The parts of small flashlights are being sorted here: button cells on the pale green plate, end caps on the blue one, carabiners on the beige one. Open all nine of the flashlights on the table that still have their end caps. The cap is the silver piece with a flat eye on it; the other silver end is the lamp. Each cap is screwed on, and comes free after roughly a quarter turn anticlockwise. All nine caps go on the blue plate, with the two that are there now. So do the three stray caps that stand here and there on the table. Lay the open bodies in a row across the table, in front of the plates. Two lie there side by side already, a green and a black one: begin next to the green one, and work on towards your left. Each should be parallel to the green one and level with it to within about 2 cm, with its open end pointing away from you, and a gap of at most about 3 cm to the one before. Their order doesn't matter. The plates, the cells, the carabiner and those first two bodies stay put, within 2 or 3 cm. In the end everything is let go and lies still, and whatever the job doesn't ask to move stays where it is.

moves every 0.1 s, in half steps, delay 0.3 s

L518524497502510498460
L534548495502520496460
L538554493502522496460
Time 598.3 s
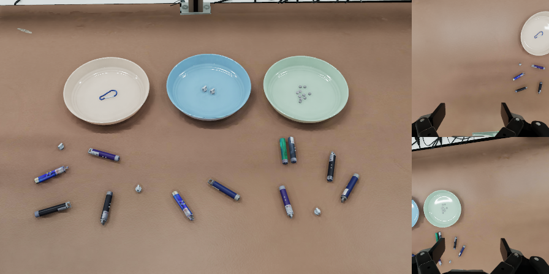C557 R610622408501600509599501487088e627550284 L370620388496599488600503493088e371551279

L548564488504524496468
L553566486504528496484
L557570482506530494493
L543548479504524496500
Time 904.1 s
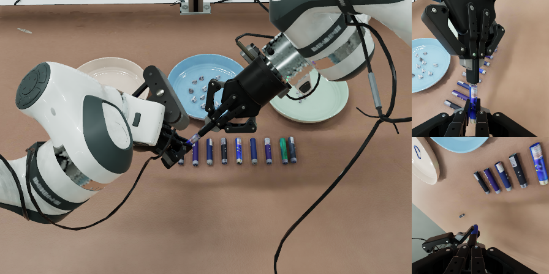C557 R501682369428560465568552449002e600575306 L494688365554580526544500410013e404564287

R504500502602412548498
R504500502606412548498
R504502502606410548498 L498504500
R504502502608410548498 L498504500
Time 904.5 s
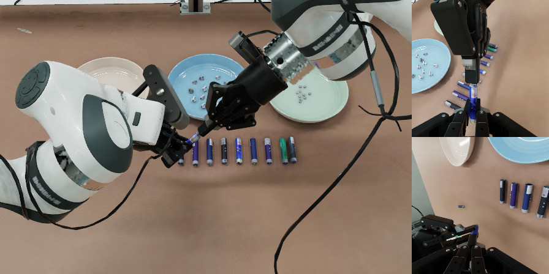C557 R501681369427559466563578501002e601575307 L494687365554580526543500410013e404564286

R506502502608410546498 L498504500
R504504502608412546498 L500504500
R504504502608412546498 L500504500
R504504498606410546498
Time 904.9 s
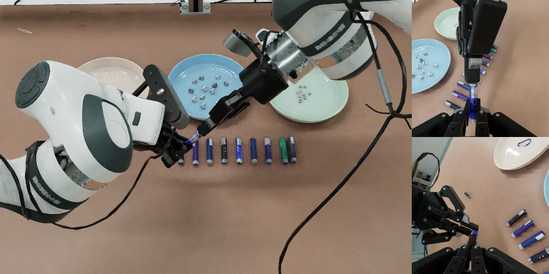C557 R501681369427559465526571566002e603575308 L494687365554580526544500410013e404564286

R504504498575436531498
R502504498543462516498
R502506500520482505498
R500506500512490500498
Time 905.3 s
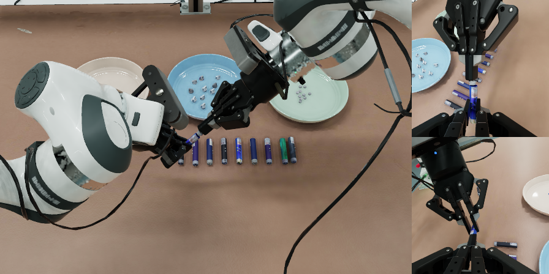C557 R501680370427559466477526594002e605574309 L494688365554580526544500410013e404564286

R500506500508494500498
R500508500506494498498
R502506500504496498498
R502506500504496498498
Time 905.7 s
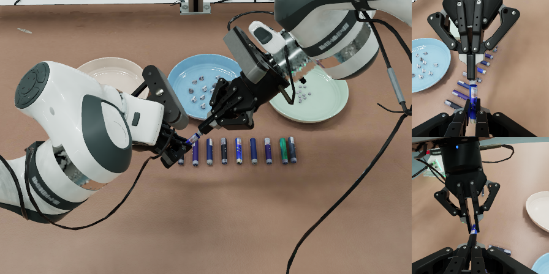C557 R501680370427559465466513593002e606574309 L494688365554580526544500410013e404564286

R502506500504496498498
R502506500504496498498
R502506500504496498498
R502506498504496498498
R500506498
R500506500
R500506500
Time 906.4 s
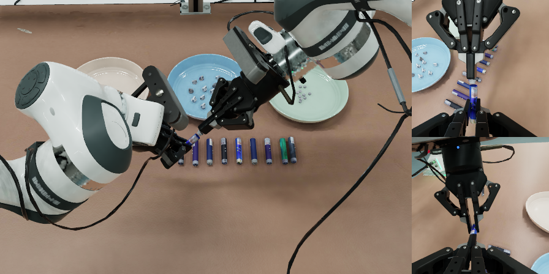C557 R502680370427560465466512593002e606574309 L494688365554580526544500410013e404564287

R500506500
R500506500
R500504500
R500504502
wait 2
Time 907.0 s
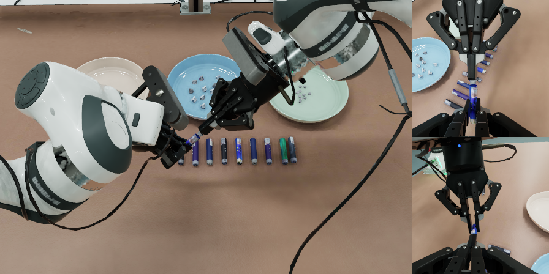C557 R502681369428560465465512593002e606574309 L494688365554580526544500410013e404564287

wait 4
R504498504 L498502498
R508494506 L496504498
R516488511 L492506496
R522480511 L488508496
R528472513 L484510493
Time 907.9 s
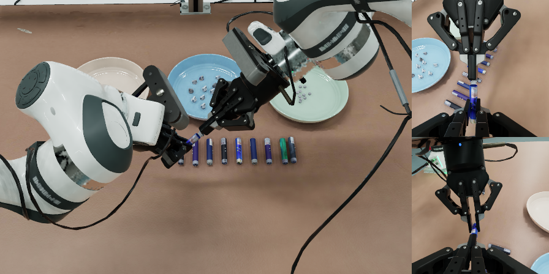C557 R502681370428560466465511593002e606574309 L494688365554580526544499410013e404564287

R532464511 L480512491
R539460527500504498498 L478510499492488498490
R548458546500510492498 L476506507484478497490
R541466537500508492498 L480502507484480497490
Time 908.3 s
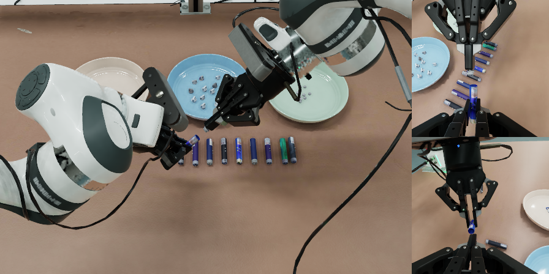C557 R505679373428561467466511593002e608574309 L493689365554580526543500410013e404565288

R532480553496516488498 L482500509480478499490
R522494565495524484498 L484496509478474501490
R515504577495528482498 L486492510478472501490
R511512588495534480498 L486488512476468501490
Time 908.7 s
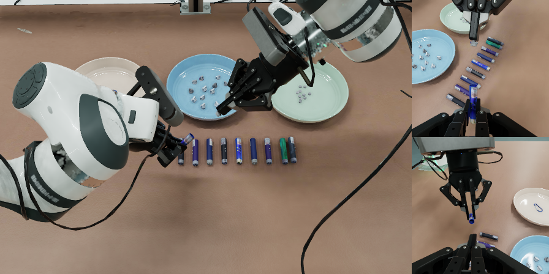C557 R512675379428563471470509595002e610572309 L491691367553581525551493414013e404565288

R505520596493538478498 L484486511474466503490
R497522584493534482498 L484486509478472503490
R495532586489538482498 L482486511476468505490
R495540592487544484498 L482488513474464507490
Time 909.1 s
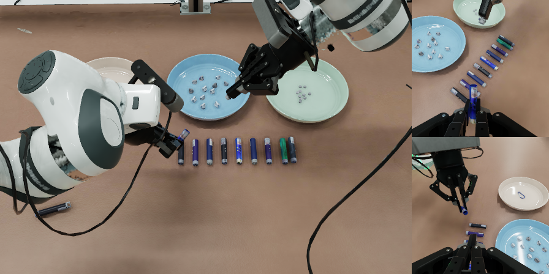C557 R516675391430569482486512598002e610572309 L489692370548585523564485424013e407565287

R493534574488534486498 L486488508478472505490
R493542572488536488498 L486492512478470509490
R493546572486542488498 L486498514476466511490
R496560570484548487498 L483508517473460515490
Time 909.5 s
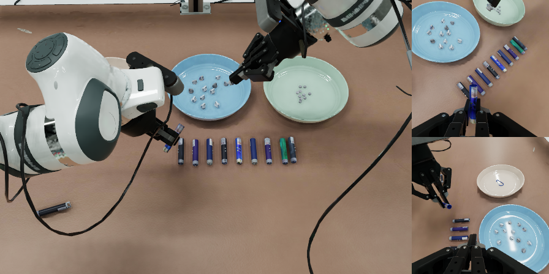C557 R517678400433573490503516599002e608575311 L487692372542588520574479436013e409566285

R494570562482552487498 L485514521471456519490
R490576548482554487498 L489522520473456521490
R487578538480554489498 L493526520475456525490
R485572525482550493498 L497528516477456527490
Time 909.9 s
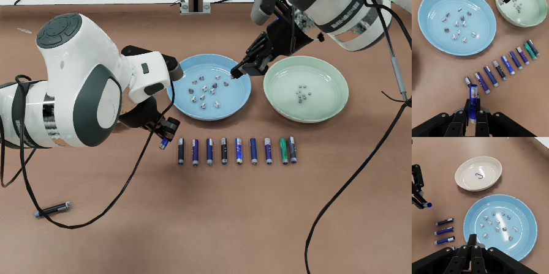C557 R519686410436577500527522594002e604581313 L484693374533593514586477455013e412567284

R485566521486544496498 L498528514479456529490
R485566520490532500498 L500526514481458529490
R487568518494520502498 L500524514483458531490
R487560516496514504498 L500530514487466528490
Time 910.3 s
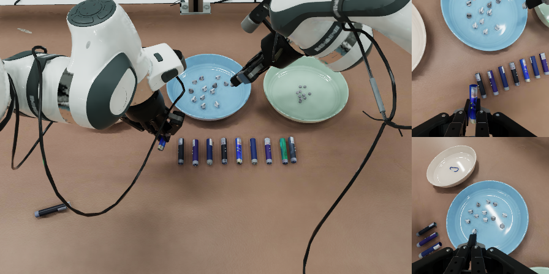C557 R519696412442581508548527584002e601585314 L483696375520598508595483476013e417571284

R485552518498510504498 L500538514491474522490
R481532517498508506498 L500544512496484514490
R477514517500506506498 L498542508498492510490
R477502515500506506498 L498532506500494506490
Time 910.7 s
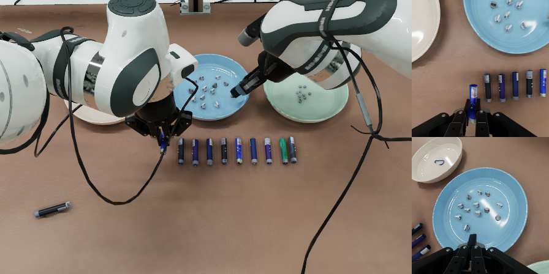C557 R520706412444582510555528579002e598589316 L482702376506600501600494496013e423579286

R477496515500506506498 L500516504
R480498513500506506498 L502506506
R480500511500506506498 L502502506
R480500509500506506498 L504504506
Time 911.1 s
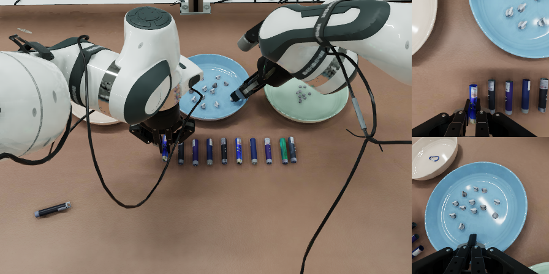C557 R520709413445583510556528578002e598592317 L482710376501600499600499500013e427585288

R480500509500506506498 L504504506
R480500509498506506498 L504508506
R482502509498506506498 L506510504
R482502509498506506498 L506506504
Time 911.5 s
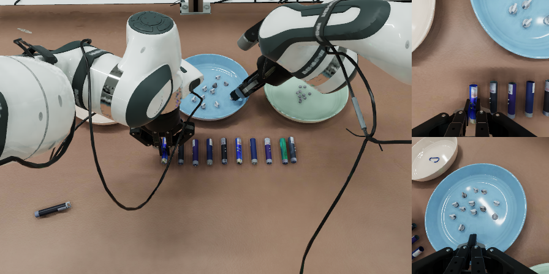C557 R520709413444582510556528578002e598592317 L482712376500600499600500500013e428587289

R482502509498506506498 L508500504
R482502509498506506498 L510496504
R482502509498506506498 L508496504
R484502507 L508496502
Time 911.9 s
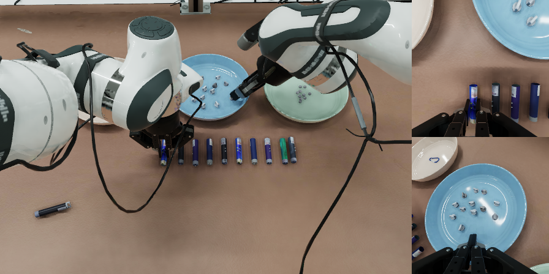C557 R520709413444582510556528578002e598592317 L481714377499600500600501500013e428588289

R488502506 L508496502
R494502504 L508496502
L508496502
L508496502
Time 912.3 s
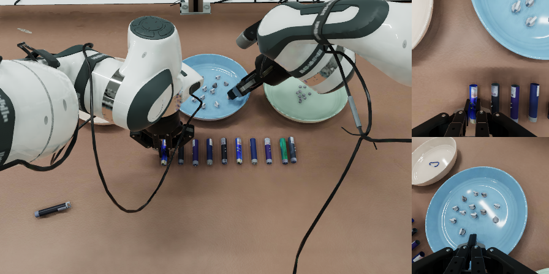C557 R518709414443581511557530577002e597593317 L481714377499600500600501500013e428588289

L508496502
L508496502
L506496502
L504496500
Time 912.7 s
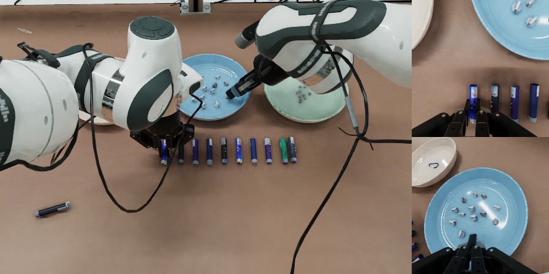C557 R518709415442581512557530577002e597594317 L481714377499600500600501500013e428588289

hold
hold
hold
hold
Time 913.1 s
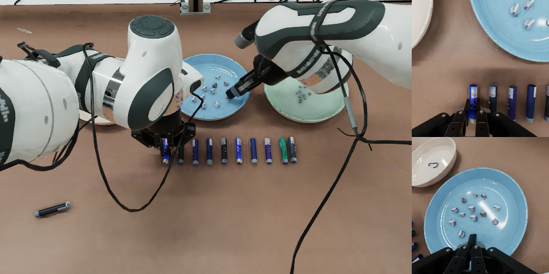C557 R517709415443581511557529577002e596594317 L482714377500600500600500501013e428588289

R500500500500500500523 L500498500500502500514
R500500500500500500523 L500498500500502500512
R500500500500500500522 L500498500500502500512
R500500500500500500511 L498498500500502500505
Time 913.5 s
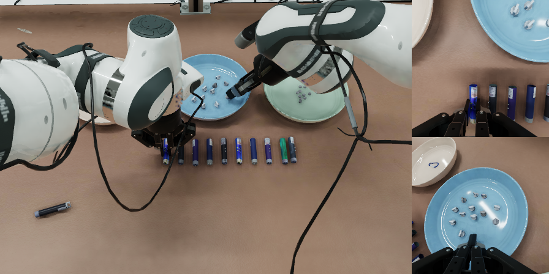C557 R518709415443581511557530577002e596594317 L482714377500600500600500502013e428588289

L498500500
hold
hold
hold
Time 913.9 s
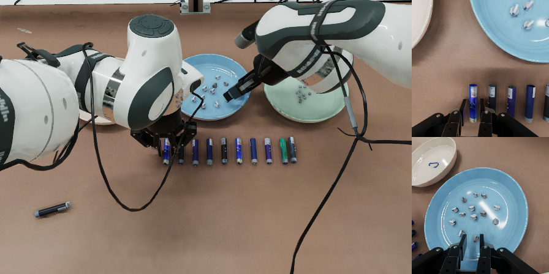C557 R517709415443581511557530577025e596594317 L482713377500600500600500502024e428588289

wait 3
R500464498496500500500 L496464498
R500426498492500502500 L496428498
R502400496486502502500 L486414490498510500500
R508384490480502499500 L473410479498518502500
R515382484478502497500 L461418469498524504500
R517414485482500495500 L457444464498520506500
R523426473482500493500 L442460454498524508500
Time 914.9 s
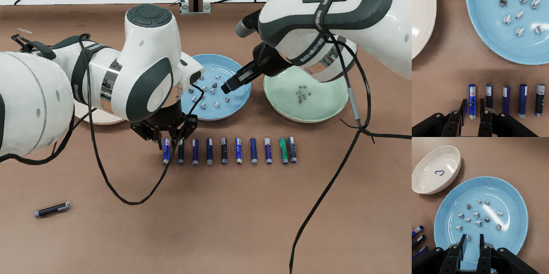C557 R516701416440580508556535575025e597592316 L483707379502600501600498500024e427586289

R529434461480500491500 L428468445500530508500
R534428451476502491500 L416470439500534508500
R533442459482502491500 L430472446500528506500
R542446445482502491500 L428472443502528504500
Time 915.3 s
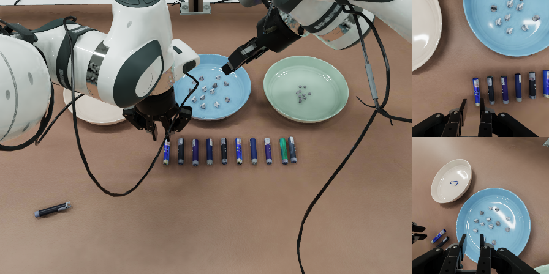C557 R516685414438579500556544570025e600585314 L479699377503600500599497487024e423578286

R551454428480500491500 L426476443502530504500
R559456408476500491500 L420478439502534504500
R557466420480500491500 L434480446502528504500
R559466414480502489500 L432480444502528502500
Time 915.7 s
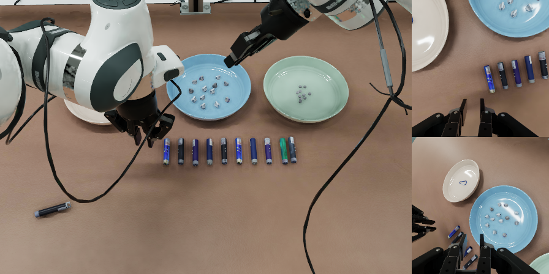C557 R517677410438578494557550565025e601580312 L471697373502600499597498475024e419573284

R561470406480502489500 L430482444502532502500
R564470396478502489500 L422484439502536502500
R559476412482500489500 L434484446502528502500
R561474408480500489500 L432482446502528502500
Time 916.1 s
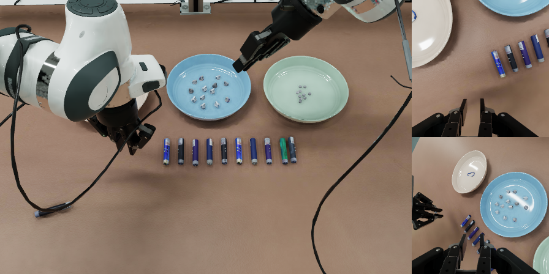C557 R521671401438577486557557560025e605574308 L463697368501600499592498462024e414567281

R561474404478502489500 L430482446502532502500
R566472396476502487500 L422484443502536502500
R559478412482502487500 L436484450502528502500
R548486436490500490500 L428484445502532500500
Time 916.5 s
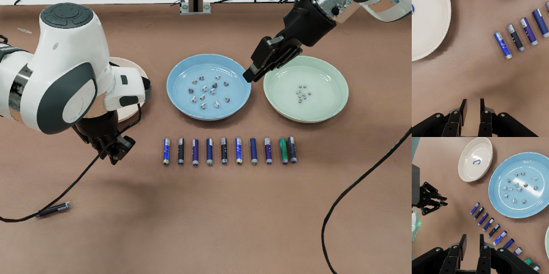C557 R526667389438575477558563552025e608567303 L454697362501600499585499447024e408561278

R540494457496500490500 L422484441502538500500
R533502469498498490500 L422484441502538500500
R531504475498498490500 L416486435502540500500
R529504479498498490500 L412486431502542500500
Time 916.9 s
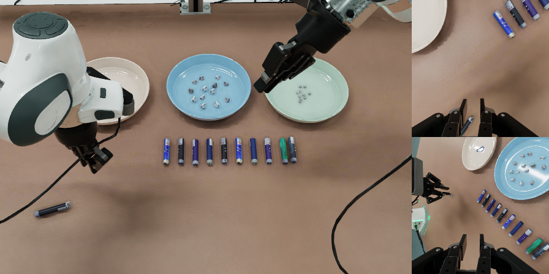C557 R529664381439574473559566547025e611563299 L445697357500600499576499435024e402557276

R529504479498498490500 L422486435502538500500
R529504481500498490500 L422488435502538498500
R529504481500498490500 L430490440502536498500
R529504481500498490500 L436494444502534498500
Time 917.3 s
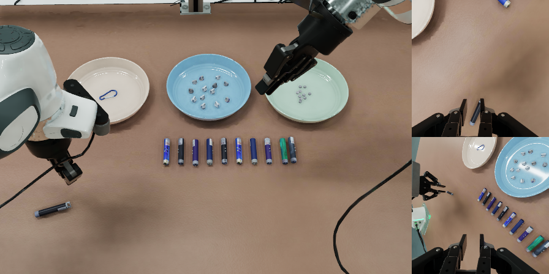C557 R529664380439574472559566547025e611562298 L435697352500600499564499423024e396554273

R529502481500498490500 L444494450502530498500
R529502481500500490500 L459500459502526498500
R523500483500500494500 L471506467502524498500
R521498485 L481508473502520500500
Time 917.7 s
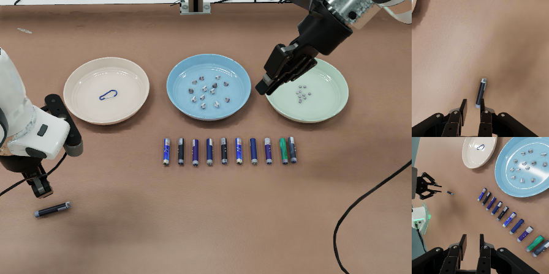C557 R530664380439575472559565547025e611562298 L425698346500600499551499414024e390551271

R518500487 L485510477502518500500
R516500489 L487510480502516500500
R516500489 L489512482502516500500
R516500489 L489514482502514500500
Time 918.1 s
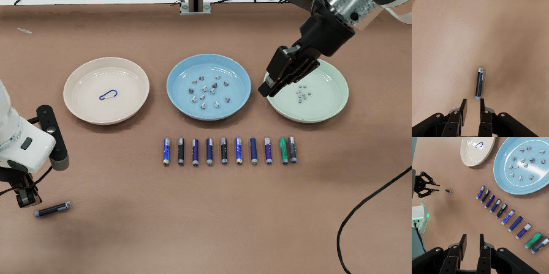C557 R531664379440575472560565547025e611562298 L421700343500600498543498410024e388550270

R516500489 L491514484502512500500
R516500489 L492512486502510500500
R516500489 L496510486502506500500
R514498490 L498506488
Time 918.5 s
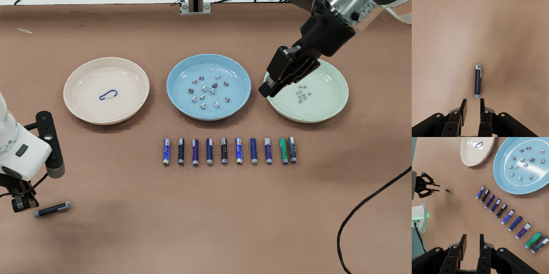C557 R531664379440575472560565547025e611561298 L420702342501600499537499407024e388550270

R508498492 L500506488
R502498496 L500504488
L498504488
L498504488
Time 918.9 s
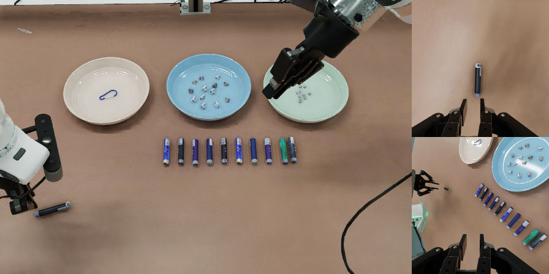C557 R533664378441576472560564548025e612561297 L419702342501600499536499407024e388550270

L498504488
L498504488
L500504488
L500504488
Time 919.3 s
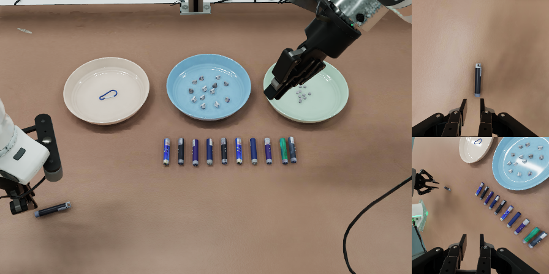C557 R533664378442576472560564548025e612560296 L419702342501600499536499407024e388550270

L498502492
L498500496
L498498496
L498498496
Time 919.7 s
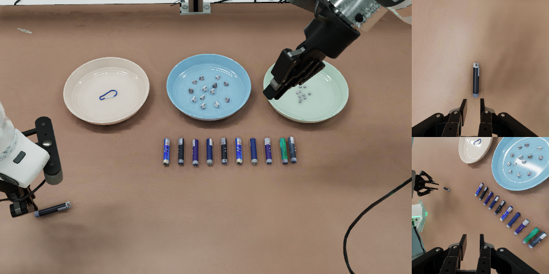C557 R533664378442576472561564548025e612560296 L419703341501600500535499406024e388550270

L498498496
L498498496
L500498496
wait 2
L498496498
L498496500
L498496500
L514510504500502500515
L528522507500502500515
L534530509500502500514
